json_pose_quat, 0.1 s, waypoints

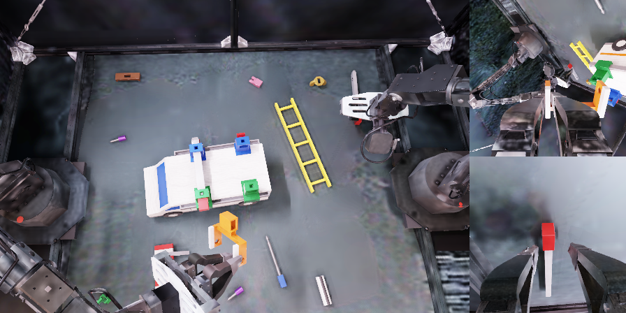R 200 -313 30, 19 1 -98, 6 100 2, 31. L -163 24 255, 37 -80 -48, 52 60 -60, 6. Camera -188 29 822, 34 -2 -94, -3 -100 1
{"right": {"position": [0.200, -0.313, 0.030], "rotation": [0.096, 0.031, 0.995, 0.008], "gripper": 0.031}, "left": {"position": [-0.163, 0.024, 0.255], "rotation": [0.297, 0.162, 0.845, -0.415], "gripper": 0.006}}

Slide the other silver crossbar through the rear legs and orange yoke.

{"right": {"position": [0.195, -0.318, 0.024], "rotation": [0.090, 0.034, 0.995, -0.001], "gripper": 0.030}, "left": {"rotation": [0.299, 0.161, 0.843, -0.417], "gripper": 0.000}}
